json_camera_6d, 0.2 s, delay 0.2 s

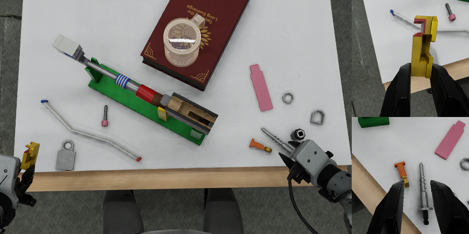R 242 72 861, -51 -41 76, 66 -75 5, 28. L -301 102 802, 15 -48 86, 97 24 -3, 18. Camera 952, 0 -18 -98
{"right": {"position": [0.242, 0.072, 0.861], "rotation": [-0.546, -0.524, -0.654, 0.663, -0.747, 0.045], "gripper": 0.028}, "left": {"position": [-0.301, 0.102, 0.802], "rotation": [0.195, -0.843, -0.501, 0.970, 0.243, -0.030], "gripper": 0.018}}

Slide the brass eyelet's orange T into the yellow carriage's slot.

{"right": {"position": [0.237, 0.077, 0.893], "rotation": [-0.654, -0.456, -0.603, 0.500, -0.859, 0.108], "gripper": 0.028}, "left": {"position": [-0.306, 0.103, 0.801], "rotation": [0.188, -0.845, -0.500, 0.973, 0.229, -0.022], "gripper": 0.000}}
